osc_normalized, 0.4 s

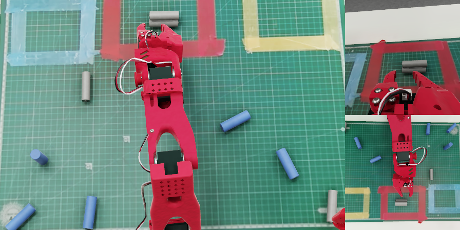R 356 44 65, 76 8 -64, 2 -100 -9, 24. Camera -10 1 871, 26 1 -96, 0 -100 -1

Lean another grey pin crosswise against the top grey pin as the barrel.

[-0.157, 0.220, 0.017, 0.098, 0.237, 0.054, 0.58]
